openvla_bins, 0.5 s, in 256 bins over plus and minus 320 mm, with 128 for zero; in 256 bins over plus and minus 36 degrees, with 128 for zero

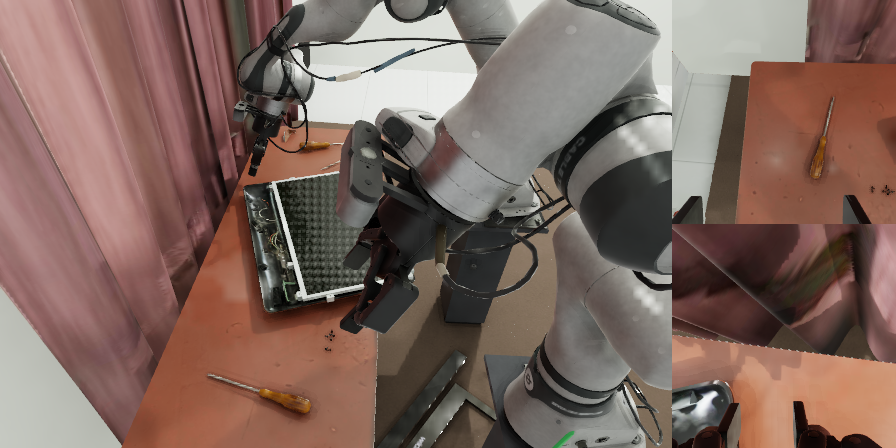R -240 -157 1307, -34 86 37, -7 -41 91, 38. L 14 81 506, -50 64 58, 6 -64 76, 89. Camera 811, 0 -75 -67

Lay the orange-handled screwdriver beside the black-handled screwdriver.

138 153 86 134 141 126 154 128 128 128 128 128 128 255
